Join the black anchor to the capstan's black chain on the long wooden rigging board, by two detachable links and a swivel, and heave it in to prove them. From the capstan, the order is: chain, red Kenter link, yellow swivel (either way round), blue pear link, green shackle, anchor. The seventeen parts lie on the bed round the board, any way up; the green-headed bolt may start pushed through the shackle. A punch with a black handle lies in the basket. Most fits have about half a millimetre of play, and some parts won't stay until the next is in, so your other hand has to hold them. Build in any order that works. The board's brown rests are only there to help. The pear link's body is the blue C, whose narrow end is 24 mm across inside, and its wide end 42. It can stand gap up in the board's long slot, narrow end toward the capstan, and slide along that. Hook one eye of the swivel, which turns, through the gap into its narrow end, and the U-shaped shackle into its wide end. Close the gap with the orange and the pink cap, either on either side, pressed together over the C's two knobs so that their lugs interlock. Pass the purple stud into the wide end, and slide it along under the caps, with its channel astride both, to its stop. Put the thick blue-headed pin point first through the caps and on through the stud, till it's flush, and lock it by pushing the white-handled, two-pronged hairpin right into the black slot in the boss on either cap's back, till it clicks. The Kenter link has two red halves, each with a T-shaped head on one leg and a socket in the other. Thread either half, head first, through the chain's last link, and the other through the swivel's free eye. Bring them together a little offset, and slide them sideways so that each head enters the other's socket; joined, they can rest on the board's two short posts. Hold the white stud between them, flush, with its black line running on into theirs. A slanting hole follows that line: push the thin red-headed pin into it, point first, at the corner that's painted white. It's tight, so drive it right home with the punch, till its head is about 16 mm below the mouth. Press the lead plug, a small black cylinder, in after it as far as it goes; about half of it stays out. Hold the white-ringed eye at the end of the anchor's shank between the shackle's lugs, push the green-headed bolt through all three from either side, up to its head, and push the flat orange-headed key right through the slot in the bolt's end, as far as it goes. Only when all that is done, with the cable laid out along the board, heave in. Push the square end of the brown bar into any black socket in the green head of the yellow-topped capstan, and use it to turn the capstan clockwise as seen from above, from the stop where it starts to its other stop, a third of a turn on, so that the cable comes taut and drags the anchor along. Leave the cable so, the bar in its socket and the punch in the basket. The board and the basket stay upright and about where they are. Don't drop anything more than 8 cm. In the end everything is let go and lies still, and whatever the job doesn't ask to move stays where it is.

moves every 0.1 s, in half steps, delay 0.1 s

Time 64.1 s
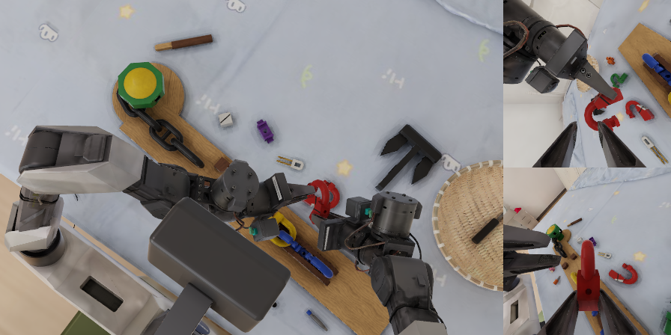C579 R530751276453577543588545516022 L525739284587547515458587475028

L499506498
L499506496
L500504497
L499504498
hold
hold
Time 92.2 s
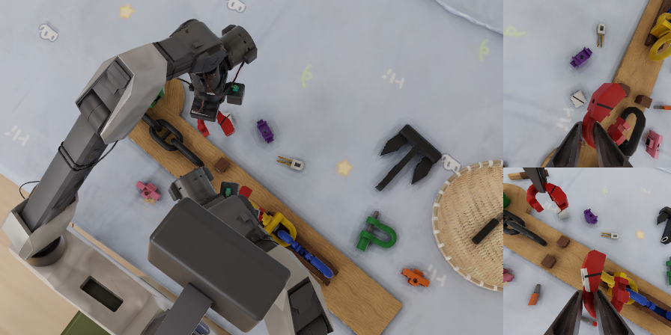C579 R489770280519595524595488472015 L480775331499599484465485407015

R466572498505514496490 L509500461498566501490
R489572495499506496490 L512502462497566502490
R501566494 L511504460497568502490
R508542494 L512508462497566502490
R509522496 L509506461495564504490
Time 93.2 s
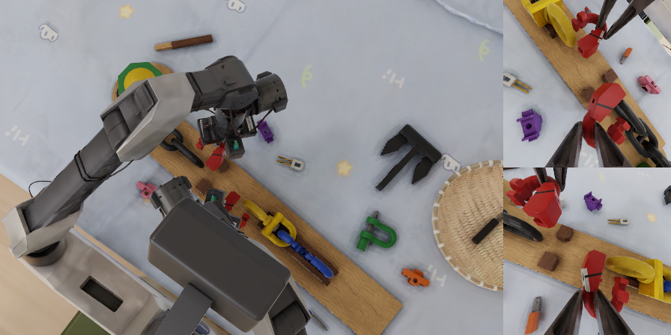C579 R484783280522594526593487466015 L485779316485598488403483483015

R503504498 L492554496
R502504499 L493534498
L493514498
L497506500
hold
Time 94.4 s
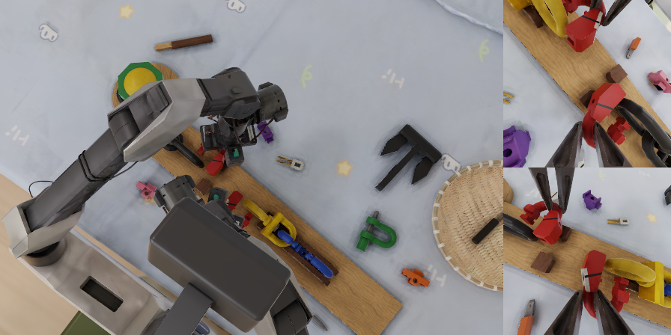C579 R487784281523594525593486467015 L484786315483598488403481485015

R515492524
R514494522
R514496519
R510498517501492502490
R507498517501482502490
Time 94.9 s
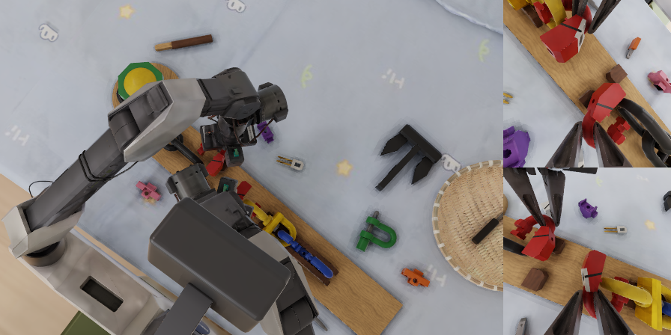C579 R491783286522594526594487469015 L484786315483598488403481485015

R504498505500476500490
R503492498500474500490
R501492494500472500490
R502490496501472502490
R504492495501474502490
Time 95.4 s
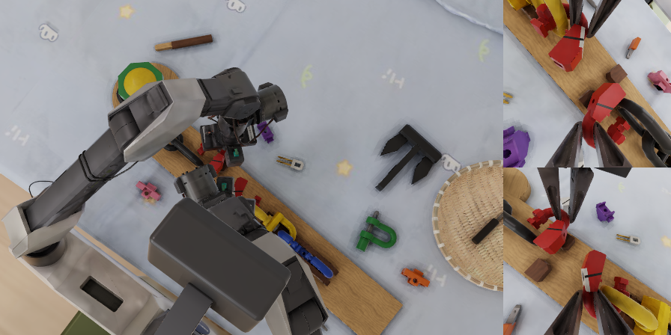C579 R490784286515594530599486495015 L484786315483598488403481485015

R504490495500474500490
R502492496500472500490
R502492496501472502490
R505492494500474500490
R505492494502474499490
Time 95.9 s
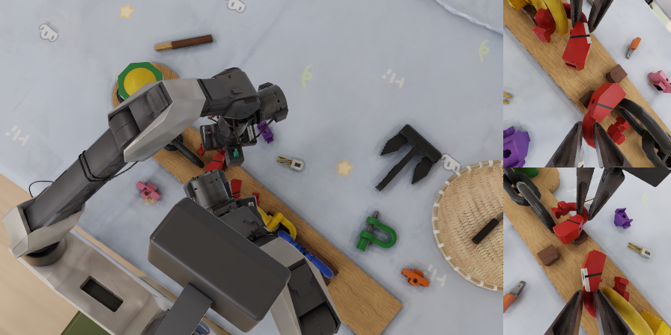C579 R491784284508594532596485522015 L484786315483598488403481485015

R502492496503474500490
R504494495500474500490
R506494495500474500490
R505494496502474499490
R505494494502474499490
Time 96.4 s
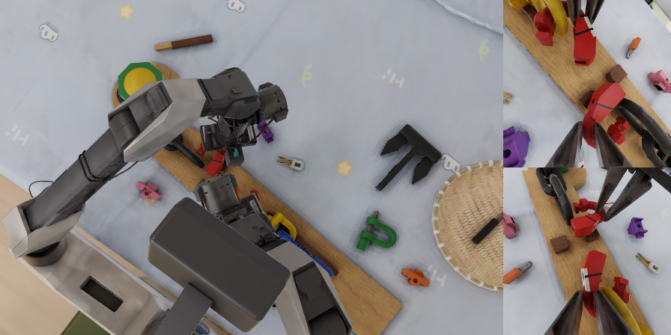C579 R492784283501594533587483546015 L484786315483598488403481485015

R502494493500474500490
R504494495500474500490
R505494496503474500490
R505494496503474500490
R506494495502474499490
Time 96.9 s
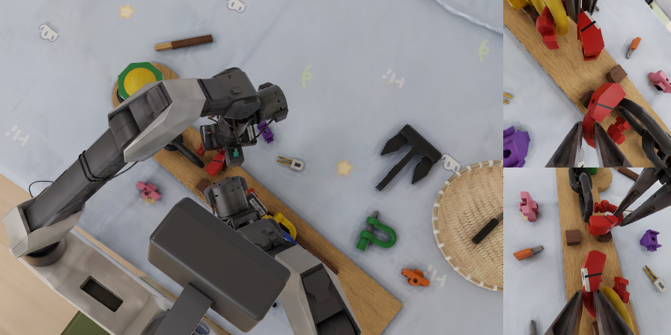C579 R492784281493594533572482567015 L484786315483598488403481485015

R506494498503474498490
R506494498503474498490
R508494497503474498490
R508494497503474498490
R506496498502474499490
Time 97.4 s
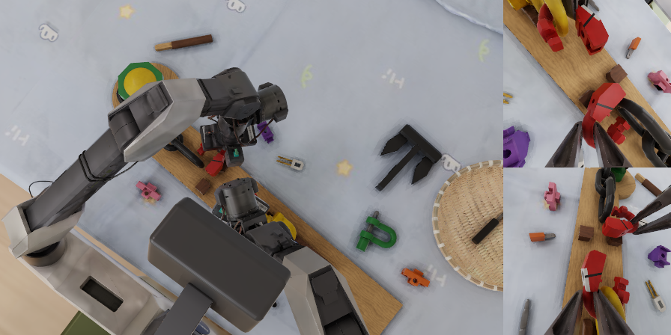C579 R493784281487594532550479584015 L484786315483598488403481485015

R506496498503474500490
R508496497504474499490
R506496495503474498490
R503494498502486499490
R503494500
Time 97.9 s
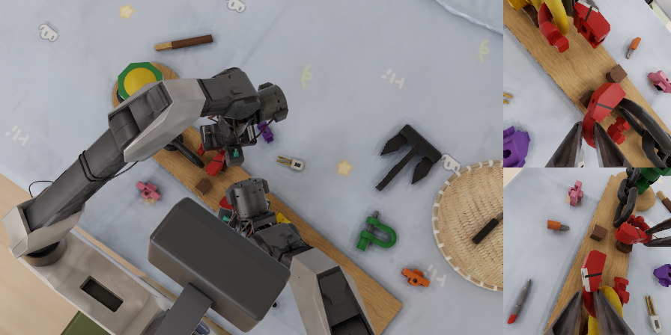C579 R495784280482594531532476592015 L484786315483598488403481485015

R501494502
R500496500
R498494501
R500496500
R498496501
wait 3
L497500500
L496500501501498502490
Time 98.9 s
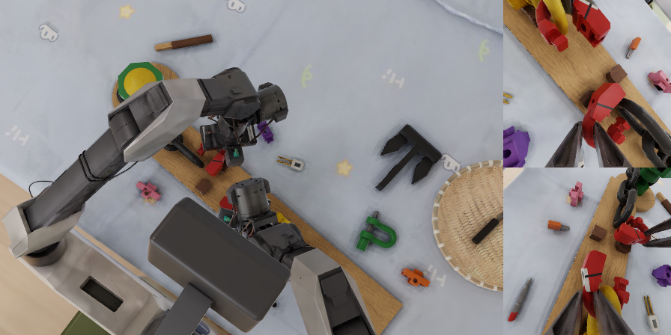C579 R495784280482593531532476592015 L484786315482598488403481485015

L490498493
L488498484
L485494479
L486492481
L486492481
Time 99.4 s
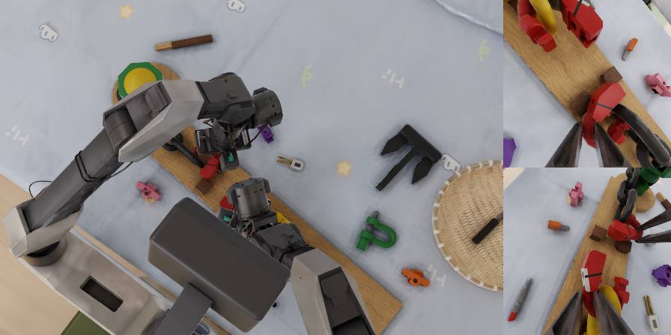C579 R495784280482593531532476592015 L480787312481597488404479483015

L486494481
L487494482499490498490
L493494483499480498490
L495494494502474499490
L497496502502472499490
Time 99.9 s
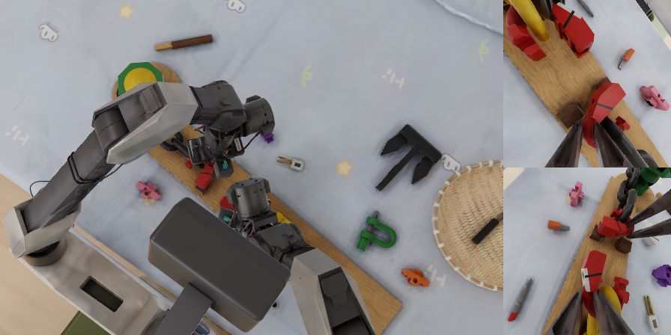C579 R495784280482593531532476592015 L477787308482598486406479472015

L498496504500470500490
L499496506500470500490
L499496506500470500490
L498496507502470499490
L498496507502470499490
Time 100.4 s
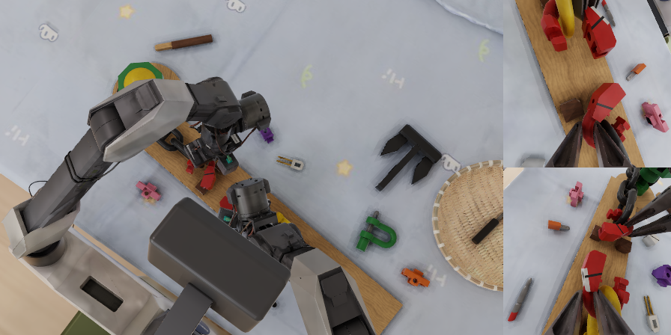C579 R495784280482593531532476592015 L477787309486597483417479448015

L498494504500470500490
L498496504500472500490
L498496504500472500490
L496496505500472500490
L496496505500472500490
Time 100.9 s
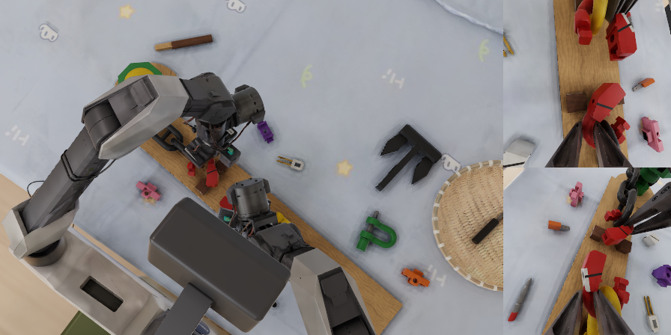C579 R495784280482593531532476592015 L476787310490597479434478428015

L496496505501472502490
L495496504501472502490
L498496504500472500490
L498496504500472500490
L496496505500470500490
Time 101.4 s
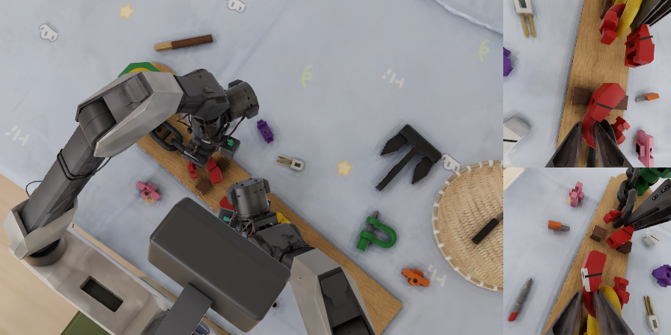C579 R495784280482593531532476592015 L475787311493597477456477413015

L495496504500472500490
L495496504498472501490
L497496502498472501490
L497498502498472501490
L496496501498472501490
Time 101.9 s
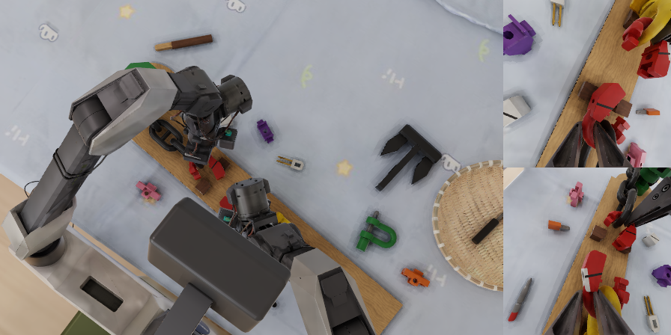C579 R495784280482593531532476592015 L474787312497597475480475405015

L494496502498472501490
L494496502498472501490
L494496502498470501490
L496496501497472502490
L496496501497472502490
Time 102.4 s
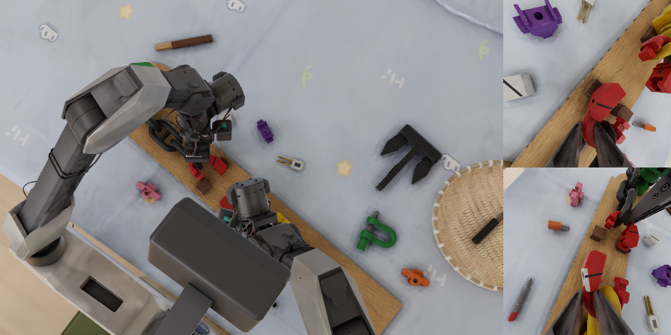C579 R495784280482593531532476592015 L473787312501596473506473404015

L497498502500472503490
L498498501500484500490
hold
hold
hold
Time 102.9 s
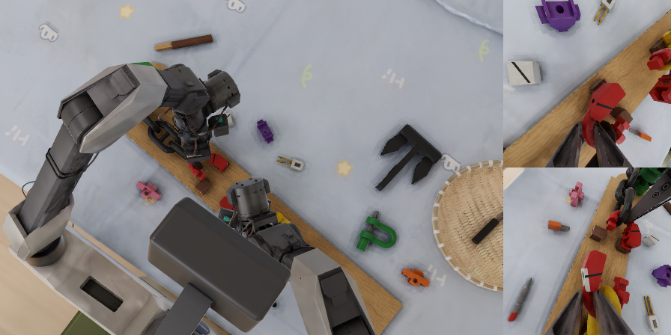C579 R495784280482593531532476592015 L472787312503596473518472406015

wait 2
R492504506 L502494503
R483508510500502500490 L502490506500504497490
R478510514 L502492506
R478514511500504500490 L502496506
R479514513
R479512513
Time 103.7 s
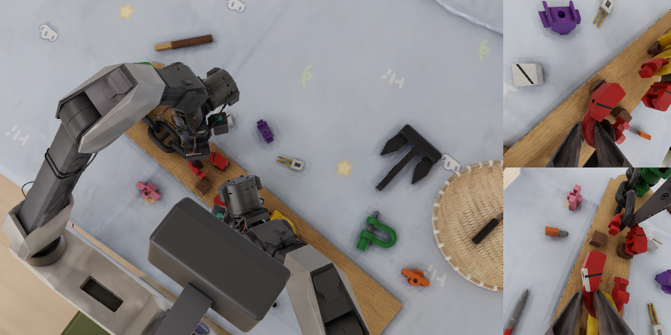C579 R490785282482593531534477591015 L472786313504596473517472405015

R484508509
R487506509
R488502511
R488502514
R487502512
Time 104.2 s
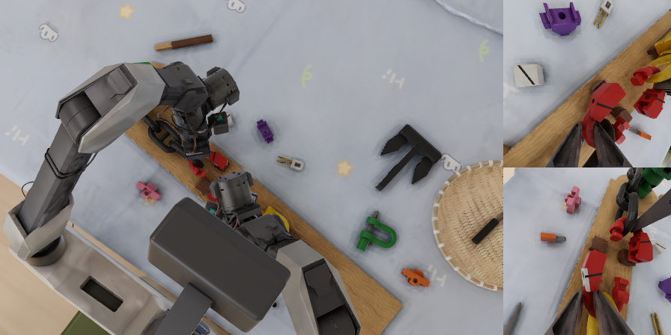C579 R488786284482593531534477591015 L472786313504596473517472405015

R487502512
R491502509
R496502505
hold
hold
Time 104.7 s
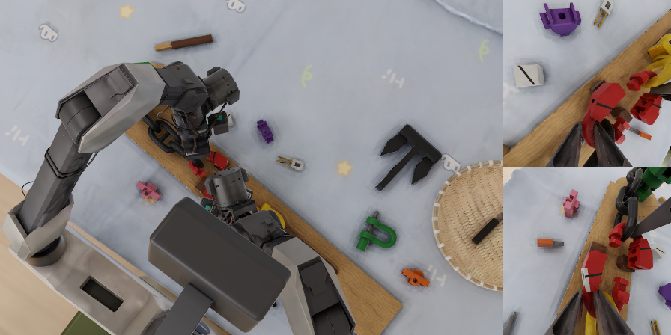C579 R486786285482593531534477591015 L472786313504596473516472405015

hold
R498498504500502497490
R494494505501502494490
R489494508
R485496511
R488498511
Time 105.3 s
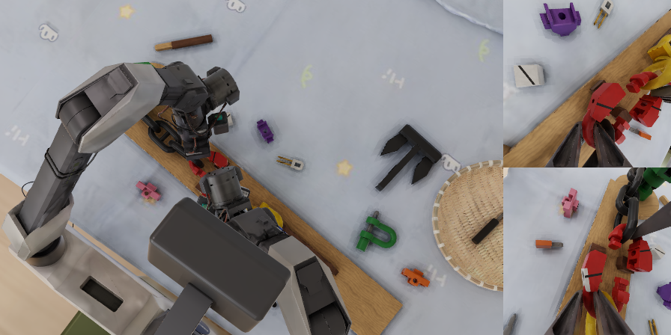C579 R485785286484594531534476591015 L472786313504596473516472405015

R488498511
R487498512
R487498512
R487498512
R487498512
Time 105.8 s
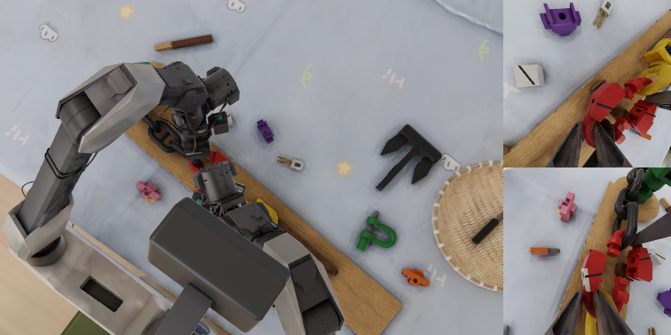C579 R482786288485594530534476591015 L472786313504596473516472405015

R487498512
R487500512
R487500512
R488498511
R491498509
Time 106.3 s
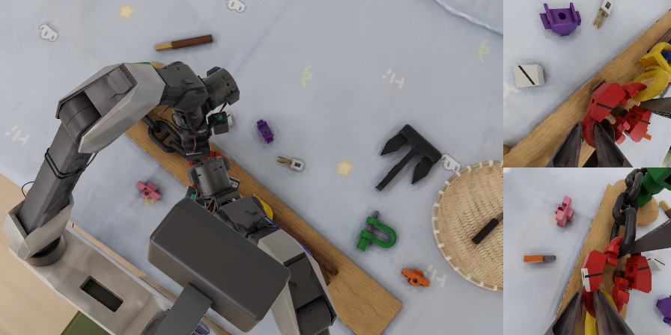C579 R480786291484594531534476591015 L472786313504596473516472405015

R496498505
hold
hold
hold
R497494502
R497492502
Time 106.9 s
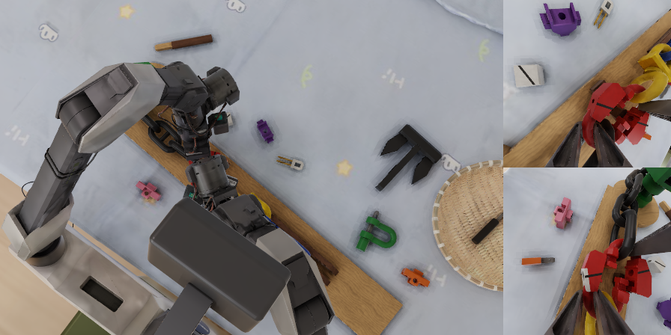C579 R479786291485594531534476591015 L472786313504596473516472405015

R497492502
R498494504
R500496503
hold
hold
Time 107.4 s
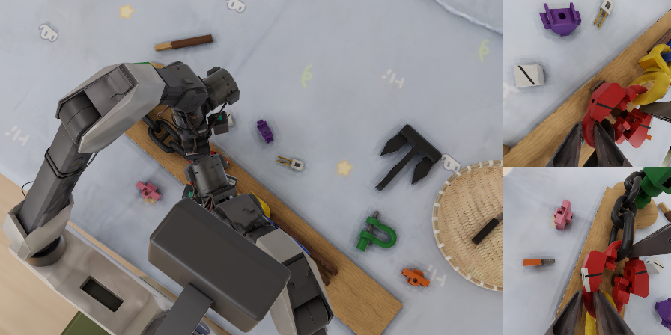C579 R479785291485594531534476591015 L472786313504596473516472405015

hold
R502498503
R505498506
R509498509499500498490
R510500507
R510502510
R513502511500498500490
R510502510
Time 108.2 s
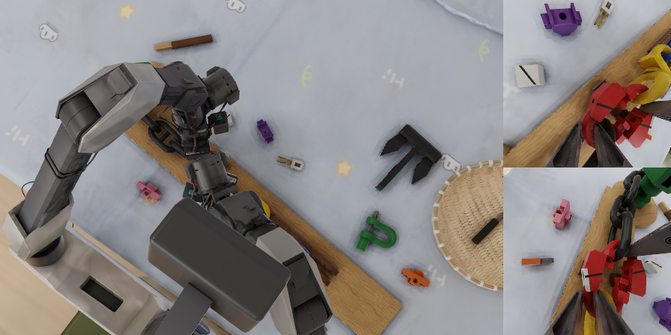C579 R480785292485594530533476591015 L472786313504596473517473405015

R509500509
R506500505
R505500504
R505500504
R505500504
R505500504
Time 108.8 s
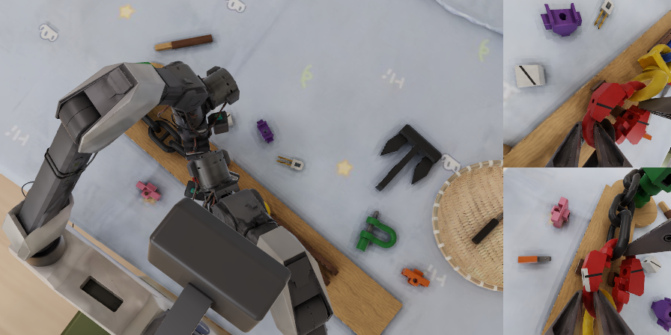C579 R481785293485594530533476591015 L472786313504596473517473405015

R504498502
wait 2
R505498504 L498500497
R508498507502502499490 L496500495500500503490
R510498510 L496502495
R512498513 L494502495
